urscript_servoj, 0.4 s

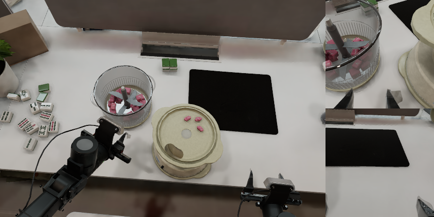R joints 1 1 0 -14 3 -2, 238 -311 117, 96 -5 -27, -3 -100 5, 88. L joints -23 60 35 -4 -1 4, 321 171 176, 78 -35 -52, -43 -90 -4, 31. Camera 62 18 901, 44 3 -90, 8 -100 1
servoj([0.0118, 0.0247, 0.0074, -0.2435, 0.0565, -0.0272]) # right
rq_move(0) # right
servoj([-0.4052, 1.0431, 0.6096, -0.0765, -0.0115, 0.0728]) # left
rq_move(165) # left

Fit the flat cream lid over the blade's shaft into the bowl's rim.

servoj([-0.4705, 1.2908, 0.9251, -0.2472, 0.0743, 0.1221]) # left
rq_move(185) # left
